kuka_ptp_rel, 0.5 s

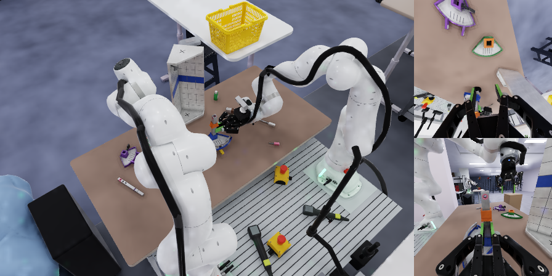R joints 43 12 -19 -144 120 103 -155, 426 -2 117, 16 99 0, 99 -16 2, 18. L joints -19 13 6 -100 -20 110 -70, 584 200 182, -8 -29 -95, 92 -38 4, 56. Camera -274 578 1171, 50 -38 -78, -60 -80 0

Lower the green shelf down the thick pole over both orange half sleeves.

R: GRIP(0.0)
L: PTP_REL {A1 1.56, A2 7.67, A3 1.49, A4 6.04, A5 1.98, A6 0.10, A7 4.99}
L: GRIP(56.3)
